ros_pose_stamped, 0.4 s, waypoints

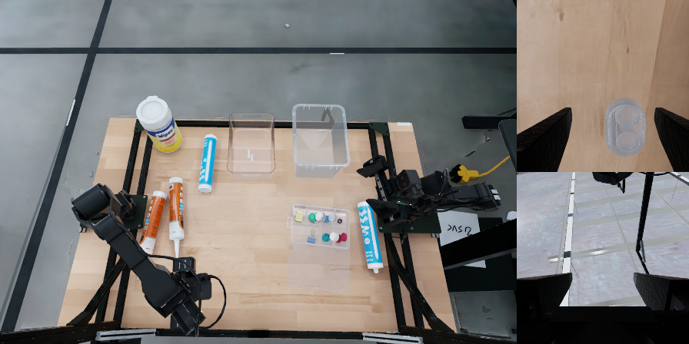R -13 -258 326, -5 85 53, -99 -13 10, 80. L -261 212 67, 0 -7 -100, -100 -8 0, 58. Camera -289 9 1040, 40 0 -92, 1 -100 0
right_pose: {position: {x: -0.0128, y: -0.2577, z: 0.3262}, orientation: {x: -0.333, y: 0.353, z: 0.673, w: 0.559}}
right_gripper: {position: 0.0798}
left_pose: {position: {x: -0.2612, y: 0.2122, z: 0.0673}, orientation: {x: 0.734, y: -0.678, z: 0.026, w: 0.025}}
left_gripper: {position: 0.0579}

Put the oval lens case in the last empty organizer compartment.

right_pose: {position: {x: -0.0129, y: -0.2578, z: 0.3262}, orientation: {x: -0.332, y: 0.353, z: 0.673, w: 0.559}}
left_pose: {position: {x: -0.2780, y: 0.2368, z: 0.0349}, orientation: {x: 0.740, y: -0.672, z: 0.003, w: 0.000}}
left_gripper: {position: 0.0587}
